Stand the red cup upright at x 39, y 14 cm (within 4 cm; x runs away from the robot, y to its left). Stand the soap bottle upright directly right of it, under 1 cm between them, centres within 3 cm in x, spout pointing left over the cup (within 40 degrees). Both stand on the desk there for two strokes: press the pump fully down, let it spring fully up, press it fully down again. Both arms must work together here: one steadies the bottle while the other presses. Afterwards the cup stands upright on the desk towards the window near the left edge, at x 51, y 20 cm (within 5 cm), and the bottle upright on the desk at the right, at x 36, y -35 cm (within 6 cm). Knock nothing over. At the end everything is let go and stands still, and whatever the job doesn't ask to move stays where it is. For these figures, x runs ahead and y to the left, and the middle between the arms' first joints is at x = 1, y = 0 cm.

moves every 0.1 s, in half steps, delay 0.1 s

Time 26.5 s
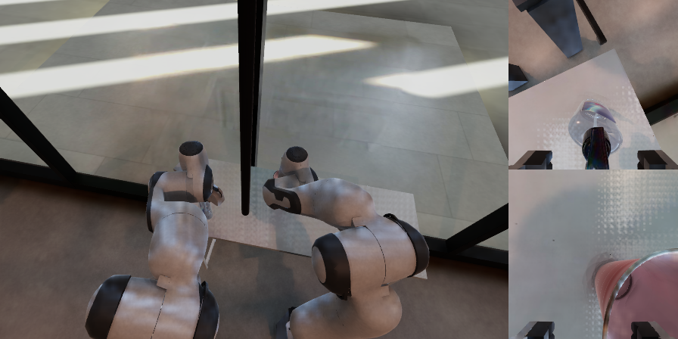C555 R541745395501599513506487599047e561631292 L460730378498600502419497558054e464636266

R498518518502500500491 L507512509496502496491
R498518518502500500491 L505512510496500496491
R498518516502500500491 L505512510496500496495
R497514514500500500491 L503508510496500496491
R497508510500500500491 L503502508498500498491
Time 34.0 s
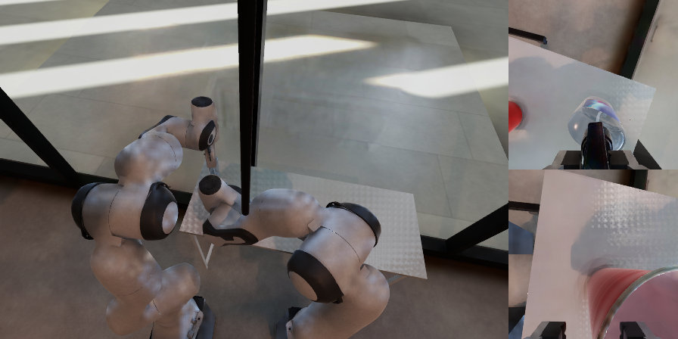C555 R474748370501598517505482598034e547634294 L465728424501600500484501599016e438635315

R523426486497498512540
R542416480496496523540
R572428480494494537528 L513498491
R597448482495492547507 L526498483
R613470482497492551500 L551498469
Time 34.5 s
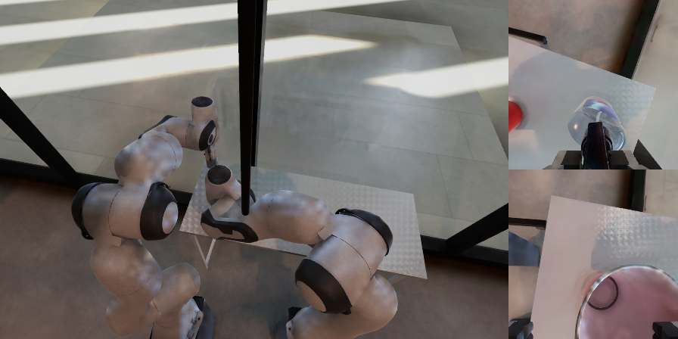C555 R477738372484598513506488599076e552632289 L465728424501600500485501599016e439635315

R615482482499492552500 L572498456
R606486479499494552500 L585498445
R594486478500494554500 L590498436
R582486479500496556500 L588498433
R574488480500496556500 L583496431
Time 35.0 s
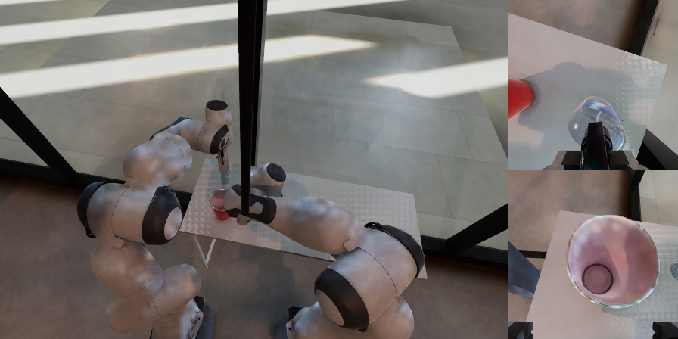C555 R494738374455589509507493600076e560630283 L479728419501600499486501599016e442634314

R562490481500498558500 L577496430502494500500
R555492484500498560500 L573498428502494500500
R545498485500500562500 L568498423502494500500
R537504490502502562500 L564500417502494500500
R530512497504506560500 L551500408504494500500
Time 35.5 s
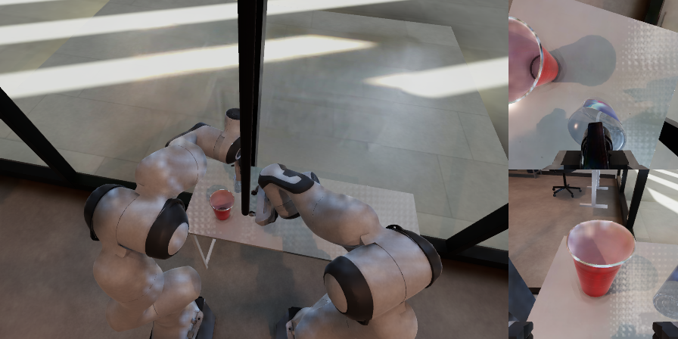C555 R506739375427568508509498600076e565630284 L495728408500600498487502599016e447633308

R529522505504508560500 L538498402504492500500
R521524508503508550500 L521500395506492501500
R517522508504506538500 L506500399508492501500
R509516509505506530500 L496502408508494501500
R503506510506504523500 L492500422508496501500
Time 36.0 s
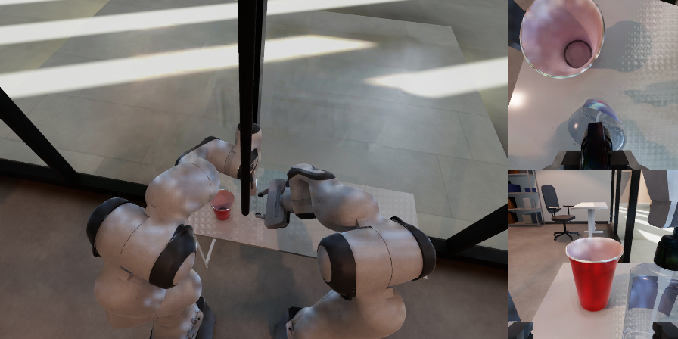C555 R512743375410543510512502599076e564631292 L503728392500600496486504599016e453631296

R499496508508504519500 L488502439508498499500
R499492506507504513500 L487502451508498499500
R497490506507504511500 L486504461508498497500
R496490504507504511500 L487504467506498495500
R496490502507504509500 L487502471506498495500
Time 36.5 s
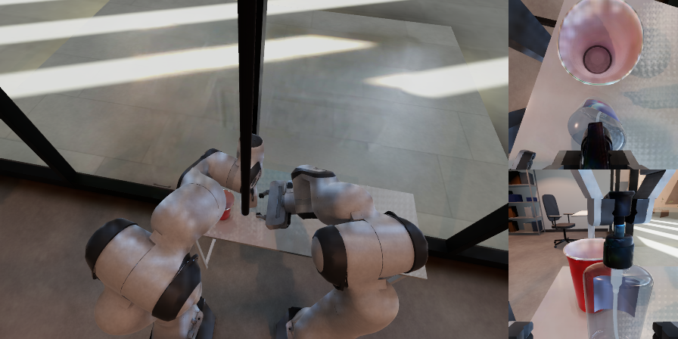C555 R512744376408539510512503599076e562632295 L502729382497600497485502599016e456631284

R498490502507504509500 L489500473506498495500
R500494500505504508500 L489500473506498495500
R500498498503502506500 L489500473506498495500
R499502494 L490500477506498495500
R497502492 L492498481506498495500
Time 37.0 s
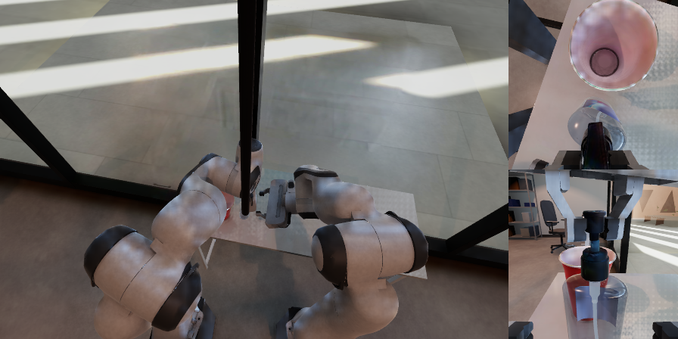C555 R512743377407534513514500599076e562632295 L502730379497600497485503599016e457631281

R497502494 L493496487505498493500
R498500496 L493496489505498493500
L493496491505498493500
L493496491505498493500
L495496490506498495500
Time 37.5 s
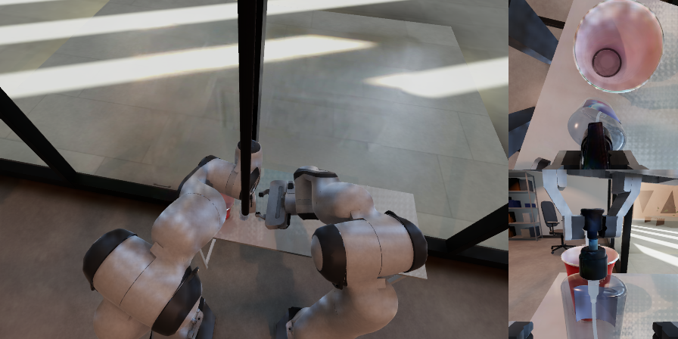C555 R511743377407534513514501599076e562632296 L501730378498600497484502599016e457631279

L495496492
L498498496
hold
hold
L502502504
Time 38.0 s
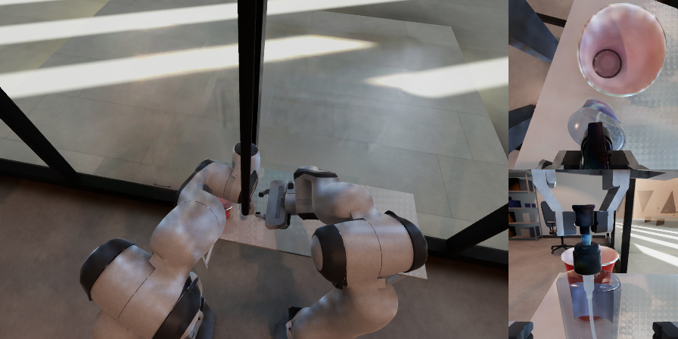C555 R511743377407534513514501599076e562632296 L500730377499600500484500599016e457632275

L502504504
L502504504
L490504503
L480504504
R492502501 L472506505
R484504502 L468506503
R456514503 L476506502
R436524505 L484506500
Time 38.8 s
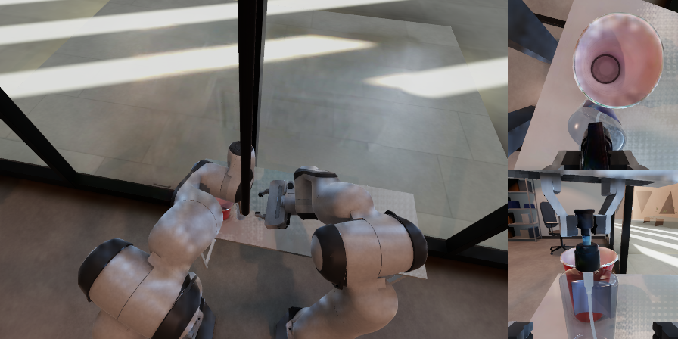C555 R511743377407533514515501599076e561632296 L497730377500600499484501599016e457632275

R428534505 L490504499
R430540507501496494500 L494504499
R439538514501496492500 L494504501
R456532519501498494500 L496504500
R462526520501498494500 L496506500
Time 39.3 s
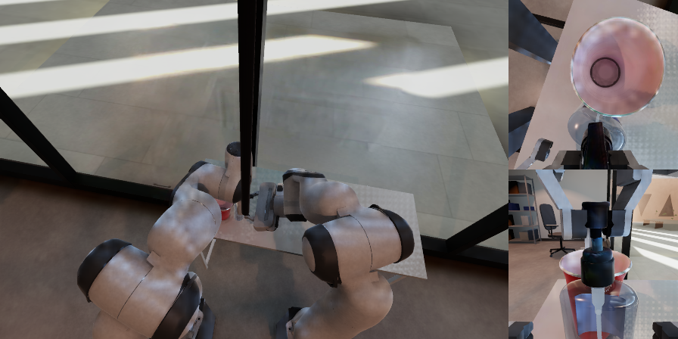C555 R499746376406532514515500599076e557633299 L495731377500600499484501599016e457632275

R468524517 L496508500
R467522515 L498508500
R469520513499498494500 L498508500
R469520511499498494500 L500508500
R469520511 L500508500
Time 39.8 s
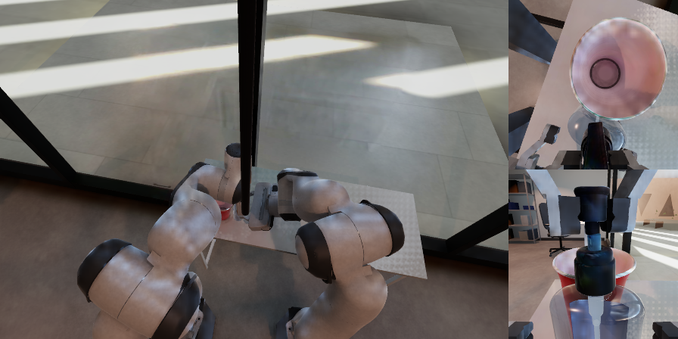C555 R496748377406532514515500599076e554634301 L495732377500600500484500599016e457632275

R469520511 L500508502
R475518511 L502508502
R479516510 L502506502
R481516510 L502506502
R483514510 L502504502
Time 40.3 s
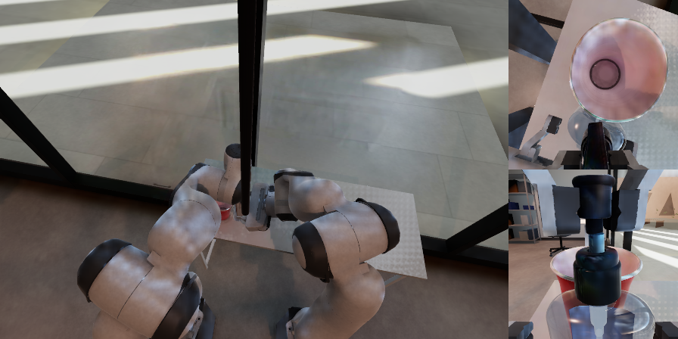C555 R493749377406532514515501599076e552635302 L494733377500600500484500599016e457632275

R485514510 L502504502
R485514510 L502504502
R487514509 L502504502
R487514509 L502504502
R487512509 L502504502
R491508507 L500504502
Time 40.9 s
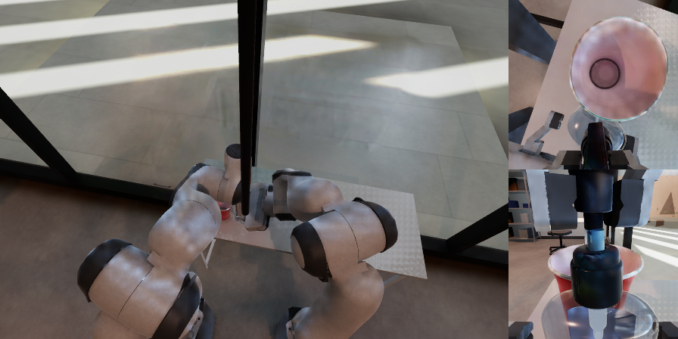C555 R492750377407534514515500599076e552635302 L495733377500600500484500599016e457632275

R496504504 L500504502
L500504500
R504498502 L500504500
R504496500 L500504500
R504496500 L500504500
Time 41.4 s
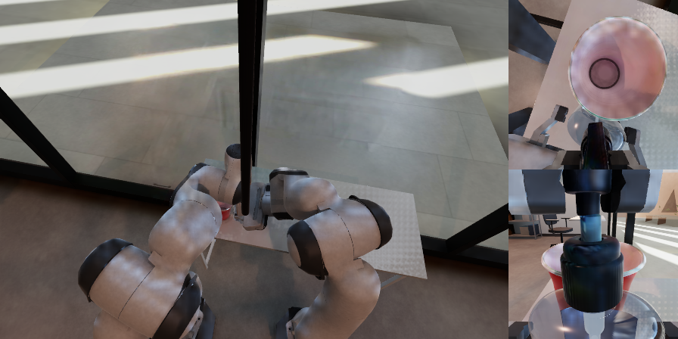C555 R491751378407535513514500599076e550636304 L494733378499600500484500599016e457632276

R504496500 L500504500
R504496500 L500504500
R504496500 L500504500
R502496498
R502496498
R500496498
R500496498
R500496498
R500496498
R500496498
R500496498
R500496498
R500496498
R500496498500500502495 L502500498500500502524
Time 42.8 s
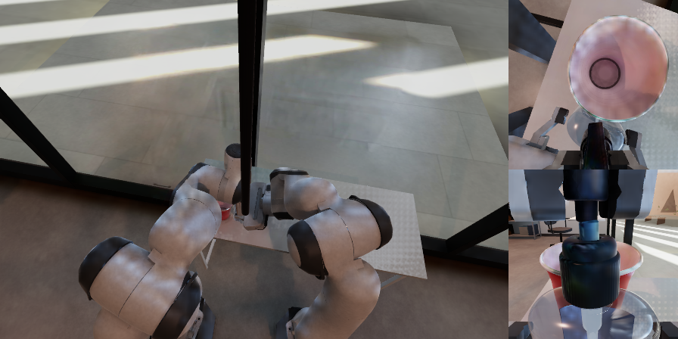C555 R491751378407535513514500599076e550636304 L494733378500600499484500599016e457632276

R500496498500500502495 L502500498500500502524
R500496498500500502491 L500498500500500502514
R500496498500500502491 L498494502
R502496498500500500491 L496492504
R502498498500500500491 L496492504
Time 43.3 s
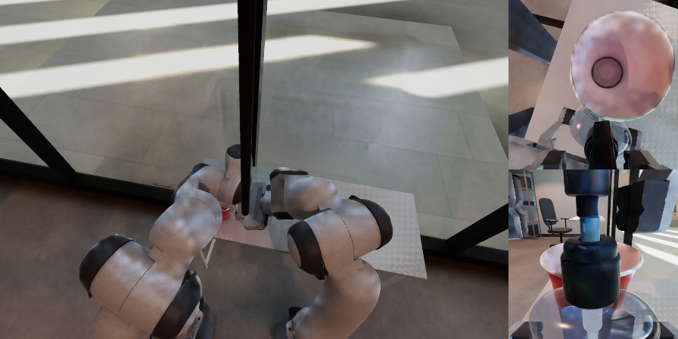C555 R491751378407535513514500599064e550636304 L495734377499600498485501599038e457632277

R502498498500500500495 L496492504
R502498498500500500495 L498492502
R498504498500500500495 L498464504
R496510498500500500506 L498436504
R496510498 L498420504502500498500
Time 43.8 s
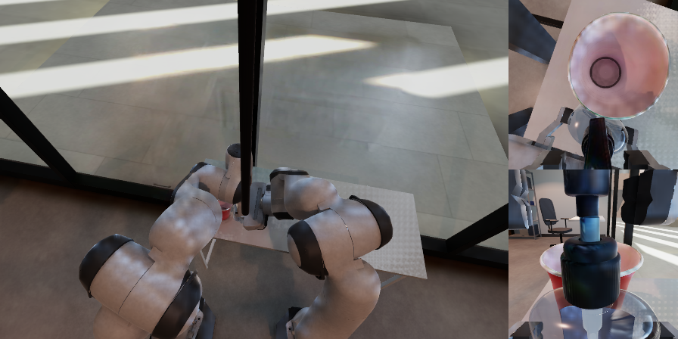C555 R491751378407535513514500599064e550636304 L495732378500600498484501599038e457632276

R496510498 L500416502
R496510498 L502440496
R496510498 L503464490
R496510498 L503484486500504500495
R496510498 L500494484500504498495
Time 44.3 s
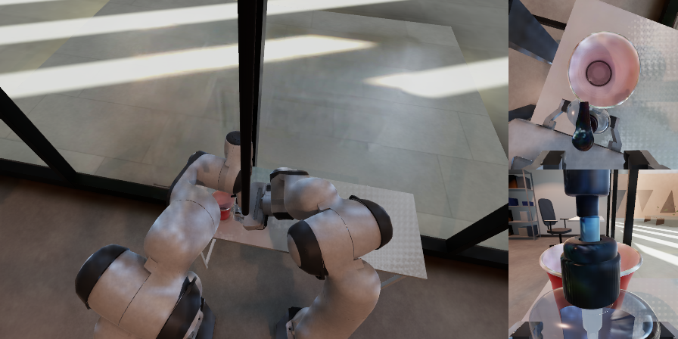C555 R491751378407534514515500599064e550636304 L495722380500600500482500598037e457632273

R498510498 L501496486500504498491
R500510498 L501496486500504498491
R500510500 L501496488500504498495
R500510500 L499496488500502498492
R500508500 L499498492500500498491
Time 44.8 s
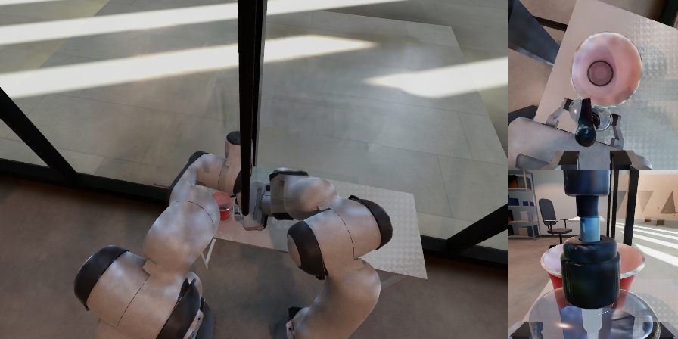C555 R491751378407534514514500599064e550636304 L495721379500600499484501599016e457632272

R500508500 L497502494502500498492
R500508500 L498504496500500500496
R500508500 L498504496500500500495
R500508500 L500504500
R500508500
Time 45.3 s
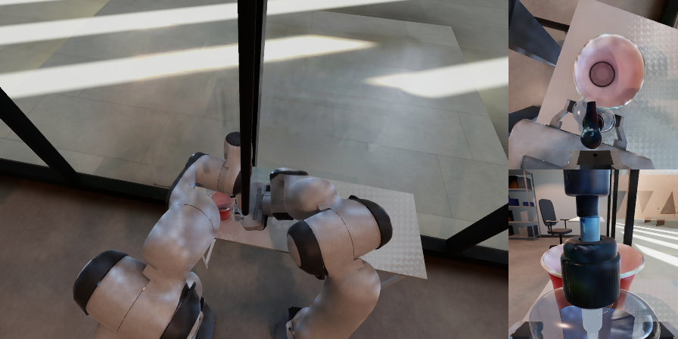C555 R491751378407534514514500599064e550636304 L495721378500600499484501599000e457632271

R500508500
R500508500 L502524502
R500508500 L500548500
R500508500 L502562500
R500508500 L504568500
R500508500 L508564503
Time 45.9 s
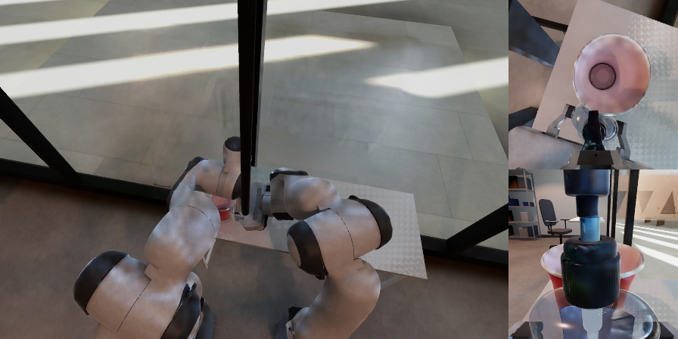C555 R491751378407534514514500599064e550636304 L493727377499600501484499599000e457632271

R500508500 L511558507
R500508500 L511558507
R500508500 L511562505
R500508500 L511556505494498497500
R500508500 L511552505494498499500
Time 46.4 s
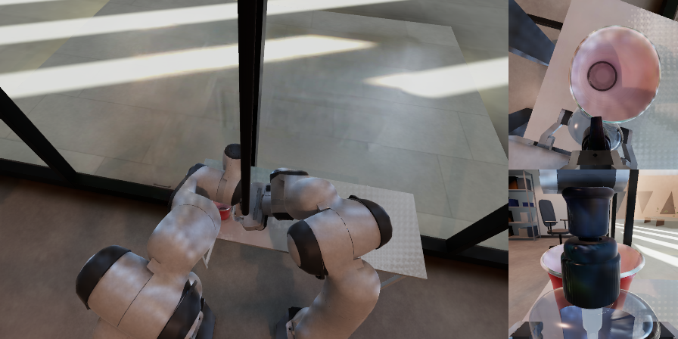C555 R491751378407534514515500599064e550636304 L493731377499600502484498599000e457632273

R500508500 L511546505494498499500
R500508500 L511542505494498499500
R500508500 L511512505494498499500
R500508500 L511482507494498499500
R500508500 L513454509494498499500
R500508500 L513426509494498499500
R500508500 L513434509
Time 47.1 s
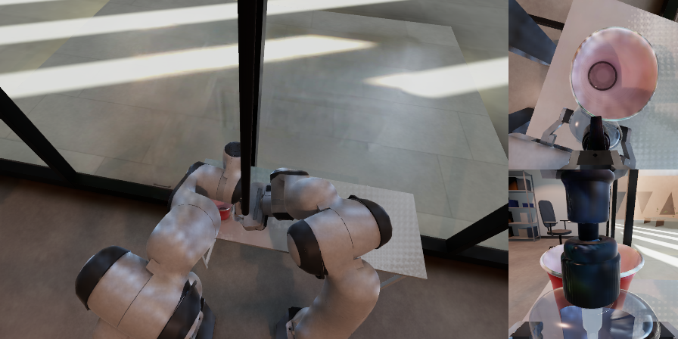C555 R491751378407533514515500599064e550636304 L494728377499600501484499599000e457632272

R500508500 L511454507
R500508500 L508478503
R500508500 L508490501
R500508500 L506518501
R500508500 L506538501
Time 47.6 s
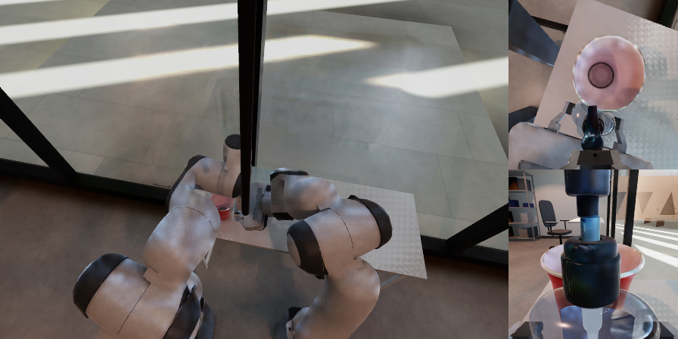C555 R491751378407533514515500599064e550636304 L494722378499600501484499599000e457633270

R500508500 L504540502
R500508500 L506554503
R500508500 L507558505
R500508500 L507552507
R500508500 L507550507
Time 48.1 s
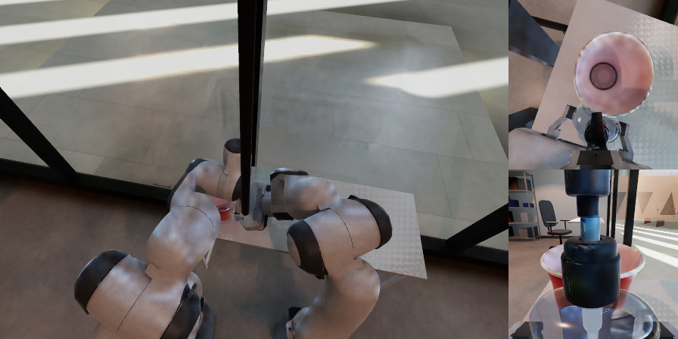C555 R491751378407533514514500599064e550636304 L494727377499600500484500599000e457632271

R500508500 L507546507
R500508500 L507548507
R500508500 L507550507
R500508500 L507550505
R500508500 L507552505
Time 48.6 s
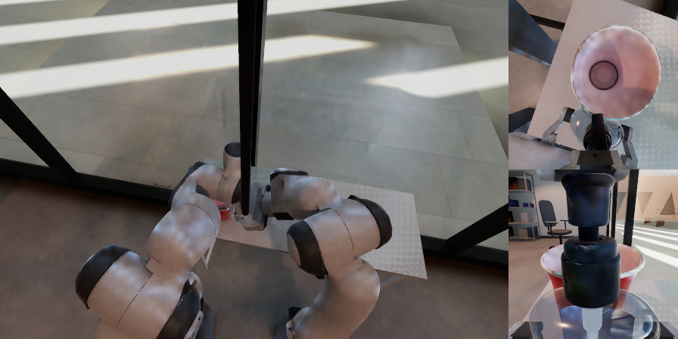C555 R491751378407533514514500599064e550636304 L494730377500600501484499599000e457632273

R500508500 L507552505
R500508500 L507550505
R500508500 L507550505
R500508500 L507552505
R500508500 L507552505
R500508500 L506552503
R500508500 L506552503
R500508500 L506552503
R500508500 L506552503
R500508500 L506552503
R500508500 L506552503
R500508500 L506552503
R500508500 L504524504
R500508500 L504494504
R500508498 L504464504
R500508500 L504436504
R506500499 L480446486504498500540
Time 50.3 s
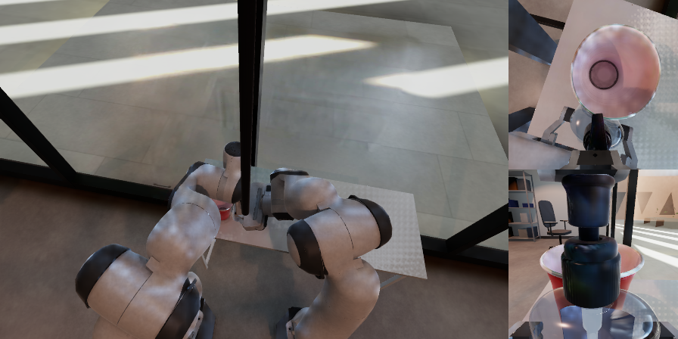C555 R491751378407533514515500599064e550636304 L494729377500600500484500599000e457632272

R512490499 L457468468514500501540
R516486498 L445490457516500502537
R540480494 L437510450519500506515
R559474492 L439520454519500506500
R575470490 L446524459519500506500
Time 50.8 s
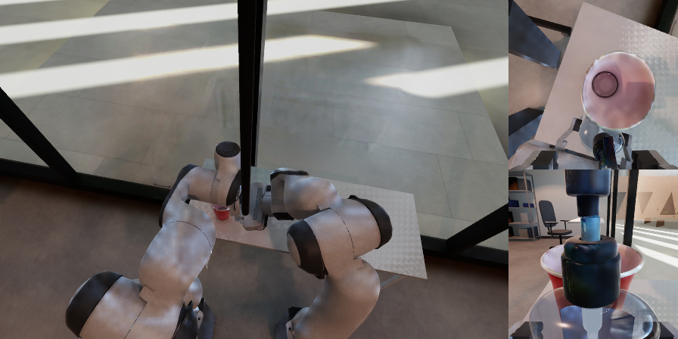C555 R492751378407534513514500599064e551636304 L487724372500600505484495599048e456635260

R579466488 L454522467517500504500
R571464487 L461518474514500503500
R551462487 L472512483510500503500
R539460488 L481508490508500501500
R531458489 L489506495506500501500
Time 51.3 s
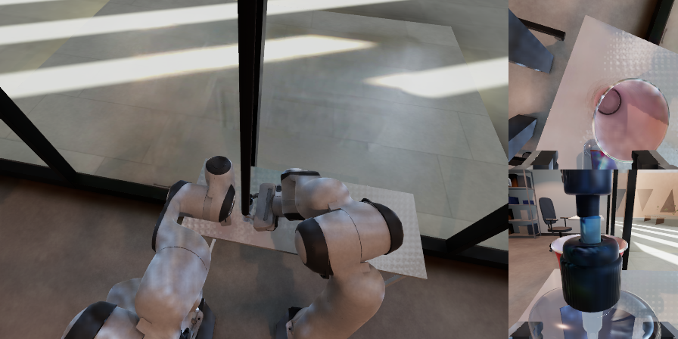C555 R502751377407535514515500599064e554635303 L481727368498599511483489598048e456639251

R529458491 L494504499506502501500
R531456491 L494504499
R531454493 L494504499
R533452493 L494504499
R527452493 L494504499
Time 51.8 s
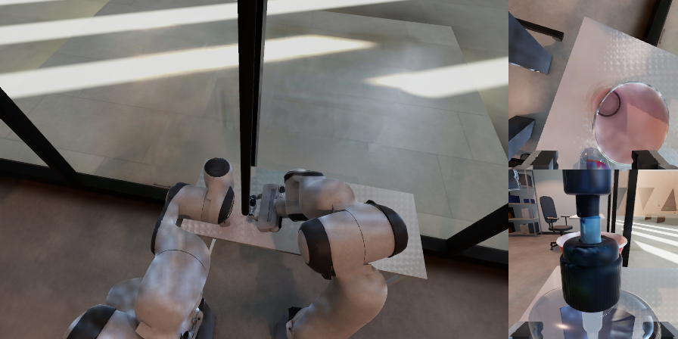C555 R506751376408536513514500599064e556634302 L480727367498599513484487598048e456639250

R521452494 L496502498
R516452494
R512452495
R508454499
R502458502503502506500
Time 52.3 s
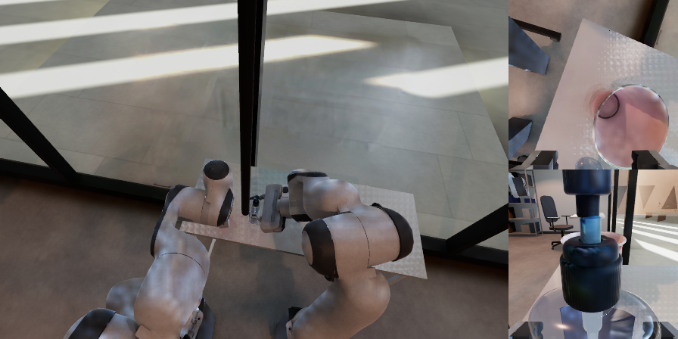C555 R508749376408537513514501599064e558634300 L480727367498599514484486598048e456640249

R498468502
R498482500
R498496500
R500506502
R500508504
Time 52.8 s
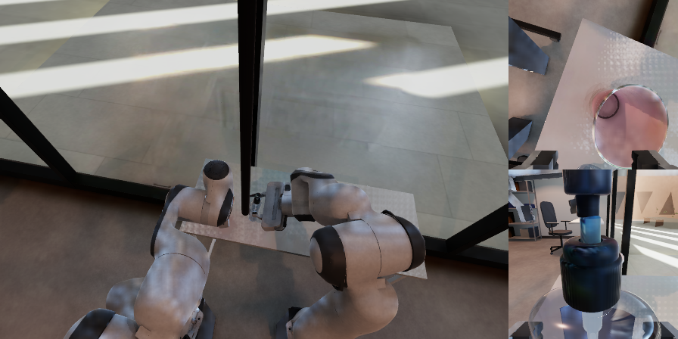C555 R508744375407534514515500599064e561632295 L480727367498599514484486598048e456640249

R500508504
R499508506
R499508506
R499508506
R499508506
R499508506
R499508506
R499508506
R499506506
R499502506
R498500504
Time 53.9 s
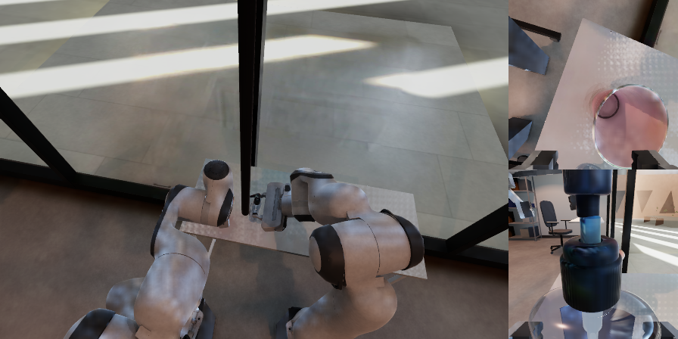C555 R508745375407534514515501599064e561632296 L480727367498599514484486598048e456640249

hold
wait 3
R518500496 L500522504
R537500492 L501542506
R567500487 L499568510
R588500481 L501588512
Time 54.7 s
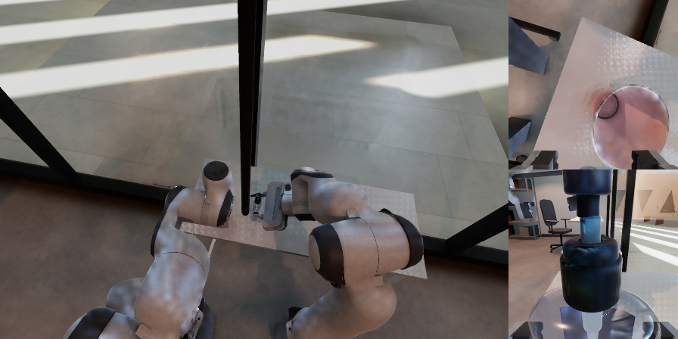C555 R511746376408536514514500599064e561632297 L479730367498599515484485598048e456639252

R600496474 L501598512
R601492469 L501586514
R599488466501498506500 L501572514
R595484464501498506500 L501558514
R593482462501498506500 L501538512498496500495
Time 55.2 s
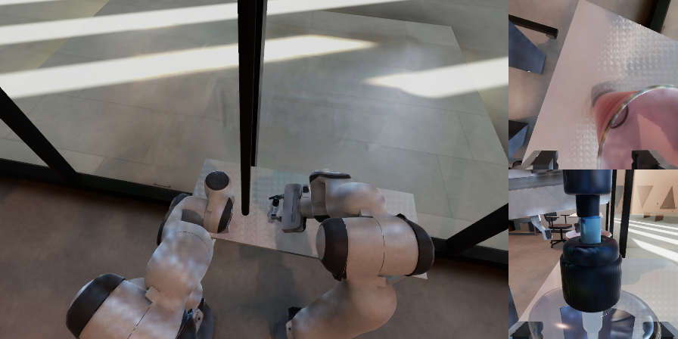C555 R531748375408538513514500599064e566632297 L479744369498599514485486598048e457635262

R591480462501500508500 L501524508498496500495
R589480463501500508500 L501512506500496500491
R589480463501500508500 L503506506500496502491
R589482465503500508500 L503504506500498502495
R589482469503500506500 L502504504500496502491
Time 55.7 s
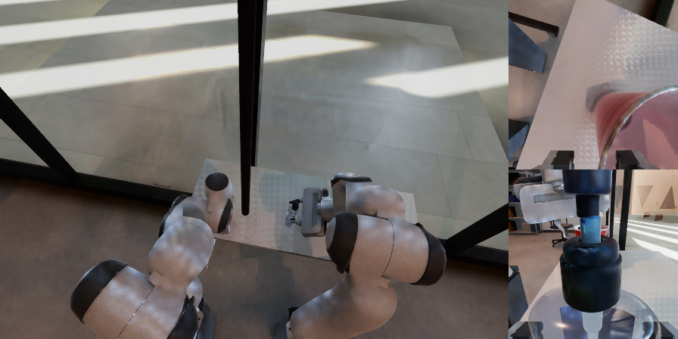C555 R547748371408537514515500599064e570632296 L479747369499599513485487598029e457633266

R590482473501498506500 L503504506500496502491
R592484474501498506500 L502502504500498500491
R592488476501498506500 L502500504500500500494
R594494478 L502500504500500500491e508502501
R594500478 L502500504500500500495e508502501
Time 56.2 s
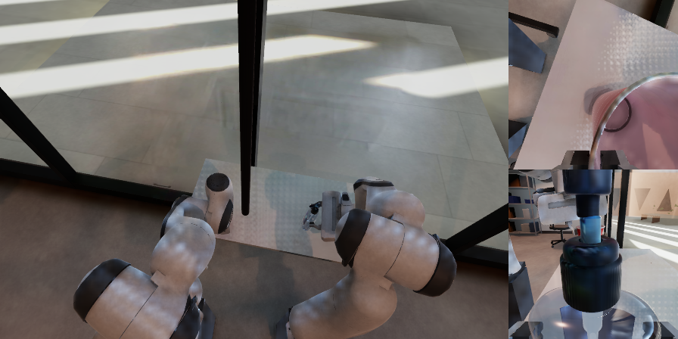C555 R567745366408536516516499599064e574633296 L479747369498599514484486598007e458634267

R594502478498496504500 L502500502500500500495
R594502478498494504500 L502494500498500498495
R592502478498494504500 L502488500498500498506
R586502479496496504500 L502484498
R566502481496496504500 L500484498
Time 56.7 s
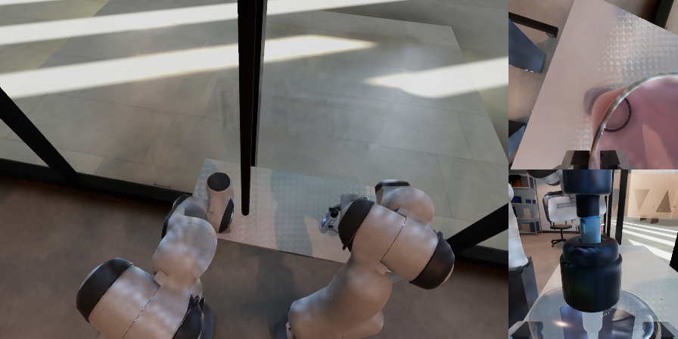C555 R585745363408536516516499599064e577635302 L480747370498599514484486598007e458634267

R554504482498496504500 L498476496
R543504484498494504500 L496470496
R535504486498494504500 L494466497
R527508487498496504500 L493470495
R521512488498496504500 L491474493
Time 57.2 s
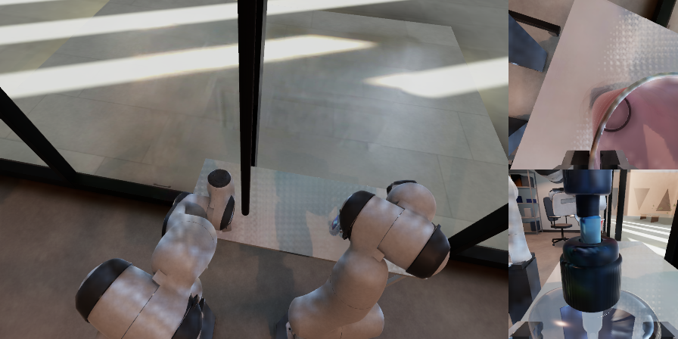C555 R593747362408537515516499599064e579637307 L480745371499599512483488598007e458634267

R515512486499496506500 L489478489
R509512487499496506500 L489480489
R505512489499496506500 L489480489
R503512492499496506500 L491482491
R501508494501498506500 L493484493e510514465
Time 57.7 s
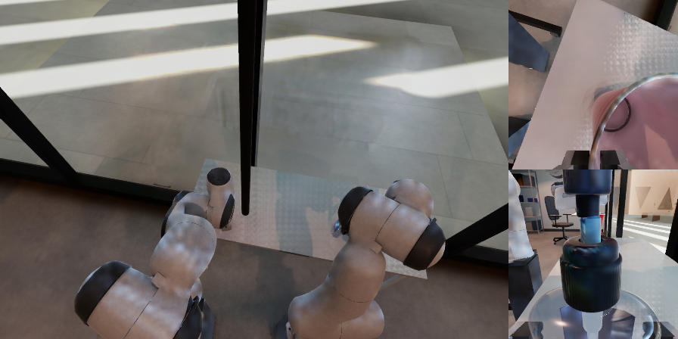C555 R595750361408537514515500599064e579640311 L480743371498599512483488598007e459634265

R502506496501498506500 L497492492e509510473
R502506496 L497498492
R500506496 L497506494
R500506496 L500510496
R500506496 L500508498
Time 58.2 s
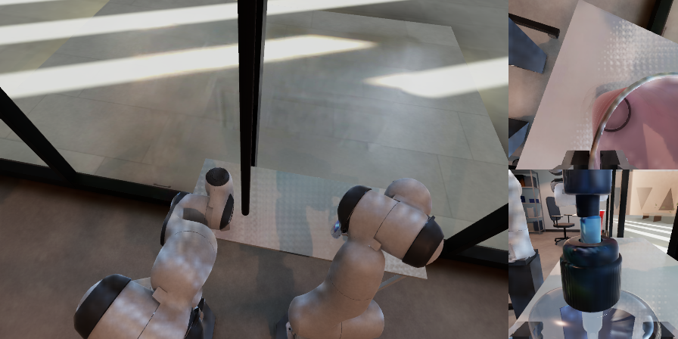C555 R595751361408536514514500599064e580640313 L479742370498599513484487598007e459636261

R500506496 L500506502
R500506496 L500502504
R500506496 L501502506
R500506498 L501502506
R498506498 L501502506
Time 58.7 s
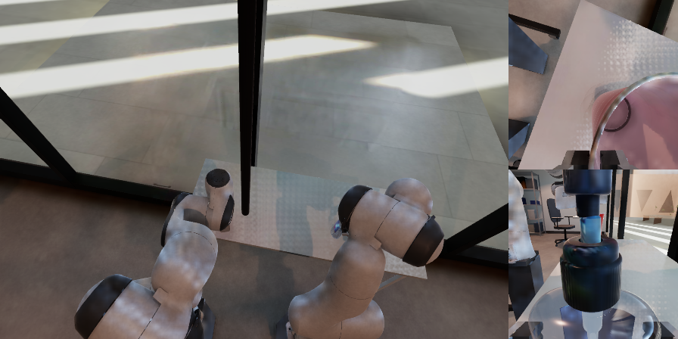C555 R595751361407535513514499599064e580641313 L479742369498599513484487598007e460636261

R498506498 L500502504
R496506498 L500502504
R496506498
R496506498
R496506498
R498506498
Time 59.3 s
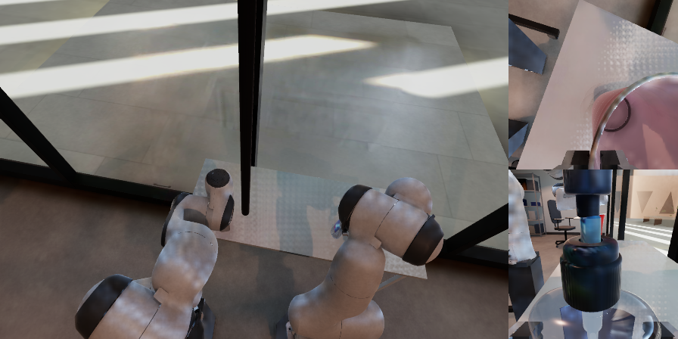C555 R595751361407534513514499599064e580641314 L479742370497599514484486598007e460636261

R498506498
R498506498
R498506498
R498506498
R498506498
R498506498
R498506498
R498506498
